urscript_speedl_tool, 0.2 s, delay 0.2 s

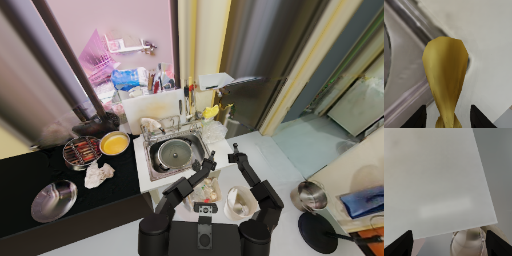R 347 1135 631, -6 87 50, 99 0 13, 64. L 175 1196 605, 21 86 47, 92 0 -39, 38. Camera 1231, 2 78 63, 100 -3 0

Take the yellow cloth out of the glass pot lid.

speedl(in_tool([0.000, 0.000, 0.000, 0.00, 0.00, 0.00]), a=5) # right
rq_move(90) # right
speedl(in_tool([0.002, -0.008, 0.002, 0.01, 0.01, 0.00]), a=5) # left
rq_move(168) # left
